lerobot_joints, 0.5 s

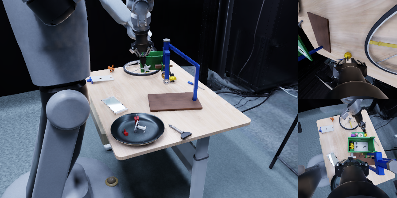R joints 64 85 -102 112 126 -31 12, 352 89 193, 13 22 -97, 95 -29 6, 0. L joints 146 38 -68 -79 47 -8 -14, 573 275 48, 49 -45 -75, 7 87 -48, 24. Camera -24 -905 628, 33 81 -49, 93 -38 -1
{"right_j1.pos": 64.5, "right_j2.pos": 84.7, "right_j3.pos": -102.0, "right_j4.pos": 112.0, "right_j5.pos": 125.7, "right_j6.pos": -30.9, "right_j7.pos": 11.6, "right_grip.pos": 0, "left_j1.pos": 146.3, "left_j2.pos": 38.3, "left_j3.pos": -67.6, "left_j4.pos": -79.0, "left_j5.pos": 46.9, "left_j6.pos": -8.4, "left_j7.pos": -13.7, "left_grip.pos": 24}

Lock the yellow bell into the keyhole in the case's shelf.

{"right_j1.pos": 64.5, "right_j2.pos": 84.7, "right_j3.pos": -102.0, "right_j4.pos": 112.0, "right_j5.pos": 125.7, "right_j6.pos": -30.9, "right_j7.pos": 11.6, "right_grip.pos": 0, "left_j1.pos": 148.1, "left_j2.pos": 40.3, "left_j3.pos": -68.4, "left_j4.pos": -77.0, "left_j5.pos": 46.0, "left_j6.pos": -7.7, "left_j7.pos": -14.0, "left_grip.pos": 25}
